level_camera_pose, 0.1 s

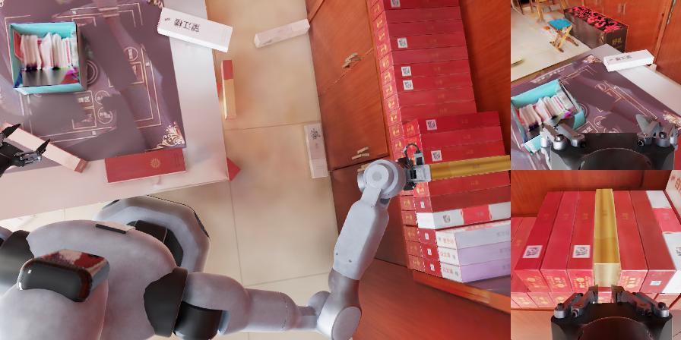R 655 1116 104, 70 71 11, 15 0 -99, 20. L -448 1212 211, 37 61 70, 89 -1 -46, 90. Camera 1573, 15 98 9, 99 -15 0
R664779276570571511515500401020 L388803303537561570589499454090

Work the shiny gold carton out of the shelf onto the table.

R679778277570571509513500401020
